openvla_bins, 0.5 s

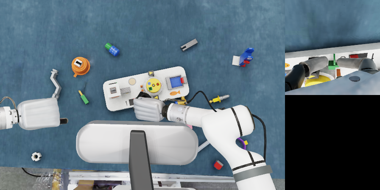R 16 31 1087, -2 -12 99, -100 7 -1, 15, tips 0 96 120, -16 111 149, -14 79 81, -30 80 71, -46 83 61. L -272 82 896, 5 39 92, 98 -20 3, 25, tips 0 91 123, 20 116 146, 18 80 82, 34 81 71, 54 79 71. Camera 1120, 0 -15 -99

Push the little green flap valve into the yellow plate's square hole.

127 129 136 128 128 128 32 128 128 128 128 128 128 128 128 128 128 128 128 128 128 128 128 128 128 128 128 128 81 128 128 128 128 128 128 128 128 128 128 128 128 128 128 128
